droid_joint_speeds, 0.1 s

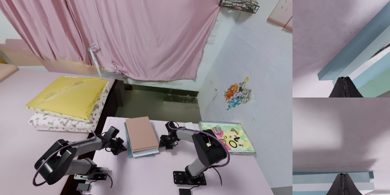R joints 23 94 38 -29 -31 99, 190 -134 32, -14 51 -85, -97 -26 0, 0. L joints -30 75 22 -15 31 -88, 155 120 46, 2 -61 -79, 78 -49 39, 0. Camera -119 -13 924, 67 0 -74, 4 -100 3

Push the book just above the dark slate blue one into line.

[0.02, 0.08, 0.00, 0.08, -0.02, -0.01, 1.00, 0.00, 0.03, 0.08, 0.25, 0.02, -0.06, 1.00]
